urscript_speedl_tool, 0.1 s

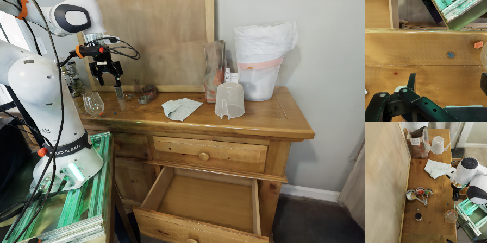R -352 202 800, 0 100 3, -96 -1 27, 84. Camera 355, -5 47 88, 100 10 0

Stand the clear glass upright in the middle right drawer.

speedl(in_tool([-0.001, 0.130, 0.006, -0.01, 0.00, 0.03]), a=5)
rq_move(8)
